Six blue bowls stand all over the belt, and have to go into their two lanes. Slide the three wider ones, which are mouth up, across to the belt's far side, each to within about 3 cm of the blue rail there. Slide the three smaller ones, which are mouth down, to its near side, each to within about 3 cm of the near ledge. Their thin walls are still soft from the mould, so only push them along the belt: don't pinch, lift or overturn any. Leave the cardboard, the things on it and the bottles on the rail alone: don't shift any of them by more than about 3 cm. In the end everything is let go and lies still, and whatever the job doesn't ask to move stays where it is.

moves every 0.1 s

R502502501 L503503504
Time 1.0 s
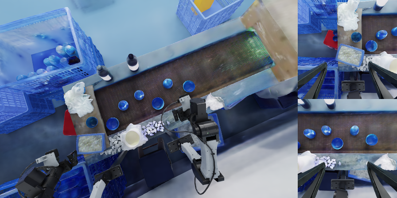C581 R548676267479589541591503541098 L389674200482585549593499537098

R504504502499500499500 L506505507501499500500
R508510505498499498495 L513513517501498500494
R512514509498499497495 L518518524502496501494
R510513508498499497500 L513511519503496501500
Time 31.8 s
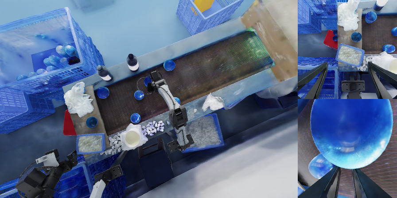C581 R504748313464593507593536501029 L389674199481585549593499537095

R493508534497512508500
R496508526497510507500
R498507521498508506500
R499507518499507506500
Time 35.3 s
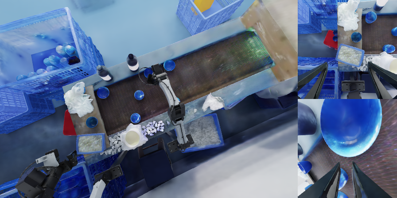C581 R502741328455588518587547485028 L389674199481585549593499537095

R497447484505498498500
R494468481505495495500
R493484479505493491500
R489490476509489488500
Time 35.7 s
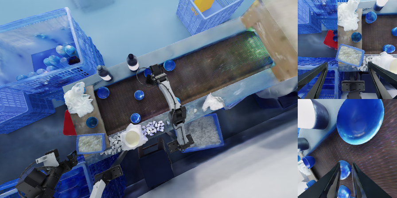C581 R499734324458589518589545490028 L389674199481585549593499537095

R486488477513486486500
R484484479518484485500
R483481483521484486500
R483481485523484487500
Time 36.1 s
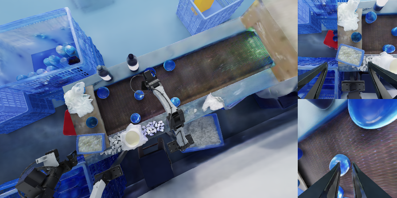C581 R492736313466592519594533508028 L389674199481585549593499537095

R484481487524485487500
R484482489525486489500
R484481490525486490500
R490480497521490493500
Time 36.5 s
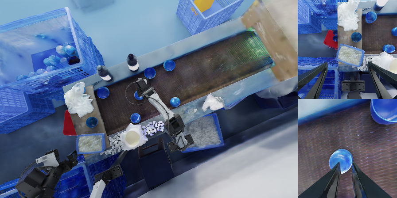C581 R486738305473592528594520527028 L389674199481585549593499537095

R490478500520492495500
R492478501519493496500
R493480498518494496500
R493479498516495497500
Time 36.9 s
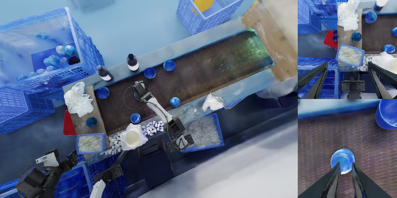C581 R483738303474590536593512536028 L389674199481585549593499537095

R492478499515495498500
R494478501514496499500
R496479500513497499500
R496479499513497499500
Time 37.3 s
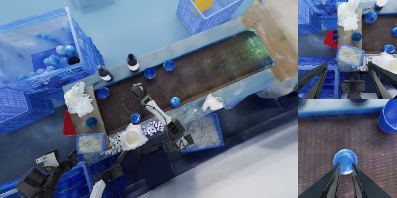C581 R481738301474587541591508541028 L389674199481585549593499537095

R496479500512497499500
R496478500511497500500
R496478500511498500500
R499479501510499500500
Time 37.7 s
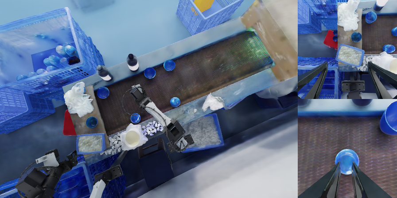C581 R479738300474586544590505543028 L389674199481585549593499537095

R499479501509499500500
R500479503508499500500
R502479503507500500500
R502480502506500500500
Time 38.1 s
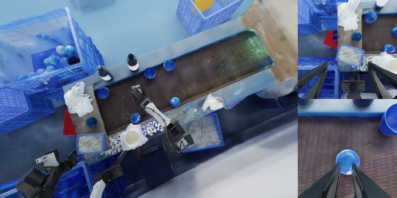C581 R479737300474585546590504544028 L389674199481585549593499537095

R502480502506500501500
R501482502506500501500
R500488501504500500500
R499497500
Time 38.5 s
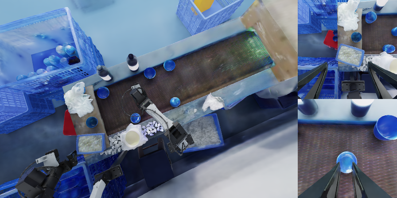C581 R479732300473582551590502544028 L389674199481585549593499537095

R500503499
R501504500
R501504500
R501504500
R501504500
R501504500
R501504500
R501504500
R501504500
R501504500
R500503500
R500503500
R500503500
R500503500
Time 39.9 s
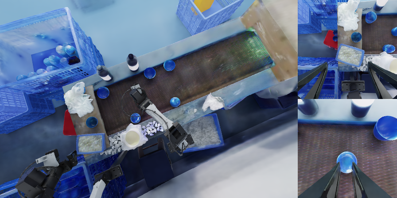C581 R479732300473582551590501544028 L389674199481585549593499537095

R500503499
R500502499
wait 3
R498503503
R496506506500499501500
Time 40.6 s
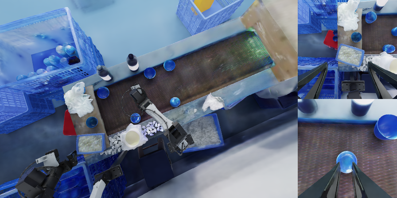C581 R479733300474583550590501544028 L389674199481585549593499537095

R490513515500498501500
R484517522501496501500
R480519531502495502500
R480521534502495502500
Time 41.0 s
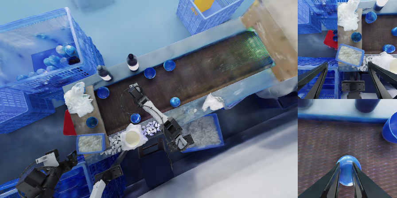C581 R475741305474584548588501547028 L389674199481585549593499537095

R482517531502495503500
R483513527502495503500
R490505514501496502500
R496499504500497502500
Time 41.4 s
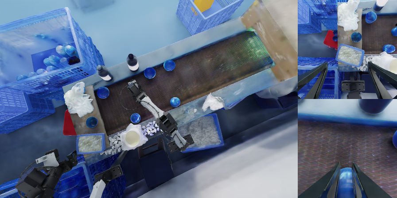C581 R472748312473584547587501549028 L389674199481585549593499537095

R506496487497498500500
R513497475495498498500
R520496464492498496500
R523491458490499496500
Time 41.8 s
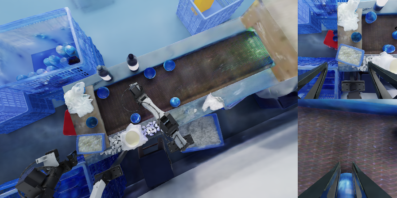C581 R476751306476588541587500550028 L389674199481585549593499537095

R518486466492499498500
R517486463492500498500
R517487460492500498500
R515488463493500498500
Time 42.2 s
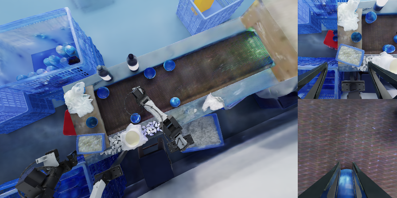C581 R483751295481592533586500550028 L389674199481585549593499537095

R515487461492500498500
R517488460491500497500
R516490463492500498500
R516490463492500498500
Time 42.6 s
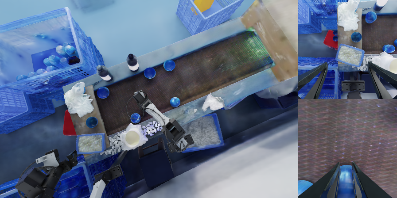C581 R488751285485596525586500551028 L389674199481585549593499537095

R515490464492501498500
R514490467493501498500
R512489470495501499500
R510489476497501501500
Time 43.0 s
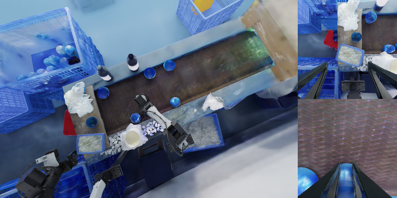C581 R493751277489597519586500550028 L389674199481585549593499537095

R508489480
R506490484
R503490486
R501487489
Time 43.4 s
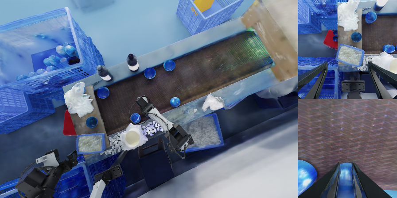C581 R496751273490598518587500550028 L389674199481585549593499537095

R499485492
R496469497502500503500
R496455499502500503500
R495440502503500504500
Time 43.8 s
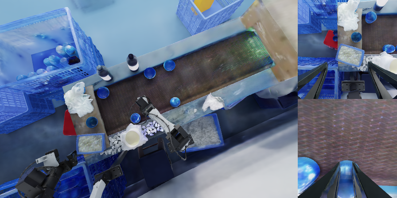C581 R495746273489598518587500550028 L389674199481585549593499537095

R495431504504500505500
R507438499504501504506
R520449493502501502506
R536453487502502501514
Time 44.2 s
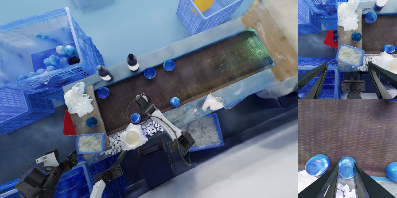C581 R494729275484596523587502550036 L389674199481585549593499537095

R547450487503502501510
R556445487504502502517
R558443485504502502512
R558445484504501502518
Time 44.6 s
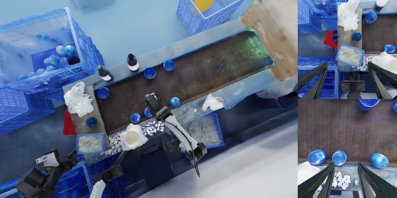C581 R510711274483594530589502545057 L389674199481585549593499537095

R558449481503500501512
R557449481503500501518
R556447481504499502512
R553444482505499503517
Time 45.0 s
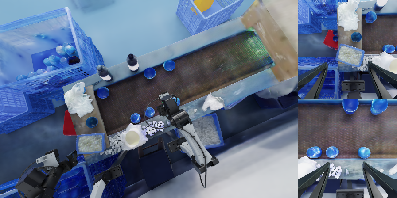C581 R529696272483592536592502540079 L389674199481585549593499537095

R552443481505498503511
R545450480504497502514
R538458480503496502509
R525472481501495501507
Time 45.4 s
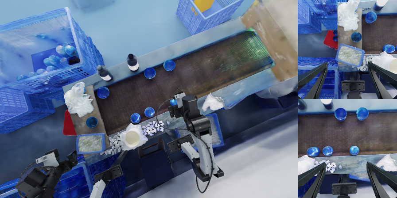C581 R545680271482589542593501537096 L389674199481585549593499537095

R516481483500495502500
R505489485500495502500
R500492488500496502500
R498493491501496502500
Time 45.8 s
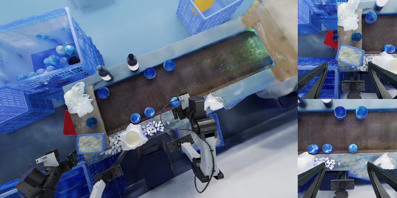C581 R548678269481590540592502539097 L389674199481585549593499537095

R498492493502497502500
R498493494502498502500
R499493494502498502500
R499493495502499501500
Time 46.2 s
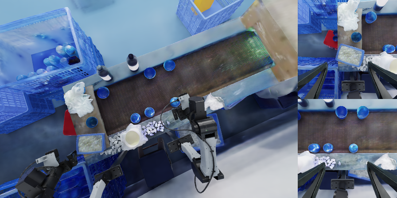C581 R547677268480589540591503541097 L389674199481585549593499537095

R500494496
R500496498
hold
hold
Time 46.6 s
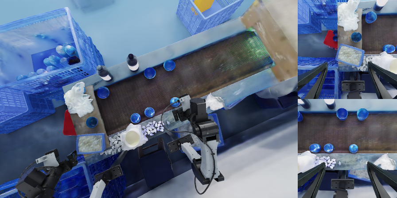C581 R548675267479589541591502541097 L389674199481585549593499537095

hold
hold
hold
hold
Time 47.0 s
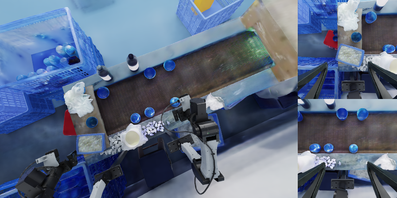C581 R548675267479589541591502541097 L389674199481585549593499537095

hold
hold
hold
hold
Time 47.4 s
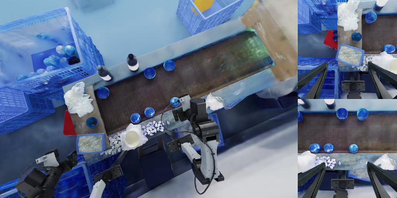C581 R548675267479589541591502541097 L389674199481585549593499537095

hold
hold
hold
hold
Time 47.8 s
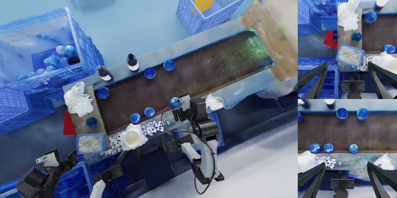C581 R548676267479589541591503541097 L389674199481585549593499537095

done
